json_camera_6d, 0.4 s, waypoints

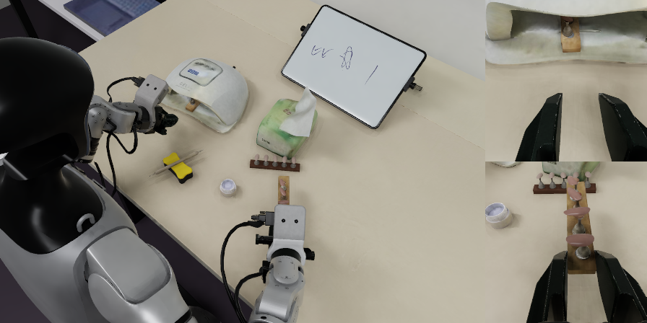R 76 113 766, 6 -45 89, 100 5 -4, 21. L -165 -101 939, 43 -12 90, 83 44 -34, 28. Camera 739, -1 -60 -80
{"right": {"position": [0.076, 0.113, 0.766], "rotation": [0.027, -0.890, -0.454, 0.998, 0.050, -0.040], "gripper": 0.021}, "left": {"position": [-0.165, -0.101, 0.939], "rotation": [0.358, -0.889, -0.284, 0.831, 0.442, -0.338], "gripper": 0.028}}

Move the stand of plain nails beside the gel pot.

{"right": {"position": [0.033, 0.109, 0.766], "rotation": [-0.197, -0.856, -0.478, 0.899, -0.351, 0.260], "gripper": 0.011}, "left": {"position": [-0.167, -0.104, 0.940], "rotation": [0.357, -0.890, -0.285, 0.834, 0.440, -0.332], "gripper": 0.028}}
